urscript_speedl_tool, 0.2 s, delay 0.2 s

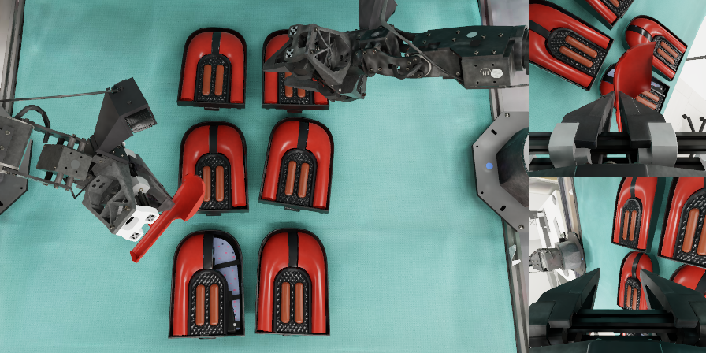R 32 623 301, -77 61 19, 62 79 -5, 47. L -125 625 114, 61 79 -13, 45 -47 -76, 4. Camera 791, 1 97 23, 100 -1 0

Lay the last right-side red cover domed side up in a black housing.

speedl(in_tool([-0.175, -0.092, -0.081, 1.20, -0.31, 0.09]), a=5) # right
rq_move(78) # right
speedl(in_tool([0.202, 0.033, 0.060, -0.62, 0.63, -0.88]), a=5) # left
rq_move(255) # left
